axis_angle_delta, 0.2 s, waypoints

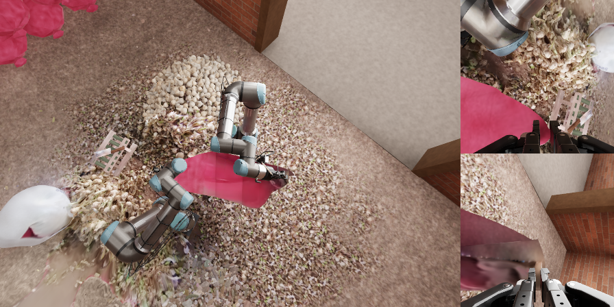R -449 -147 682, -75 -32 -57, -52 -23 82, 9. L 204 133 541, 50 22 -84, 77 33 54, 15. Camera -276 161 1927, 12 -23 -97, -89 -46 0

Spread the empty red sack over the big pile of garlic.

right position: 1.4 0.9 -0.9; rotation: -0.73 0.61 -0.32 1.3; gripper: 0.0
left position: 2.2 0.5 0.9; rotation: -0.55 0.02 -0.84 0.9; gripper: 0.0
